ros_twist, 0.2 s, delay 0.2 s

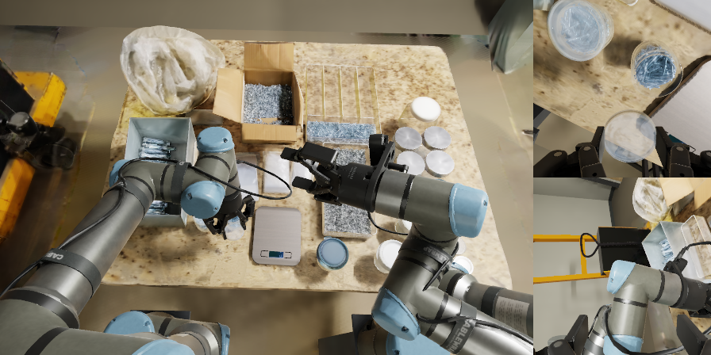R 299 -20 430, 42 85 -33, -14 -29 -95, 88. L 278 106 105, -31 -8 -95, 50 -86 -10, 54. Camera -14 20 1003, 45 0 -89, 2 -100 1

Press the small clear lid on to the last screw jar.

right_twist: {linear: {x: 0.000, y: 0.000, z: 0.000}, angular: {x: 0.00, y: 0.00, z: 0.00}}
right_gripper: {position: 0.088}
left_twist: {linear: {x: 0.054, y: -0.009, z: 0.016}, angular: {x: 0.10, y: -0.42, z: 0.12}}
left_gripper: {position: 0.014}
